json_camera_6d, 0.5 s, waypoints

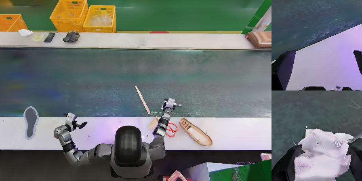R 284 113 1189, 31 -33 89, 93 32 -20, 60. L -372 201 966, 41 -24 88, 88 35 -31, 81. Camera 1052, 1 -56 -83
{"right": {"position": [0.284, 0.113, 1.189], "rotation": [0.224, -0.886, -0.405, 0.926, 0.324, -0.196], "gripper": 0.060}, "left": {"position": [-0.372, 0.201, 0.966], "rotation": [0.233, -0.906, -0.354, 0.883, 0.350, -0.313], "gripper": 0.081}}

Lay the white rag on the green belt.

{"right": {"position": [0.277, 0.116, 1.202], "rotation": [0.213, -0.887, -0.409, 0.932, 0.310, -0.189], "gripper": 0.081}, "left": {"position": [-0.372, 0.201, 0.966], "rotation": [0.234, -0.906, -0.354, 0.883, 0.350, -0.313], "gripper": 0.081}}
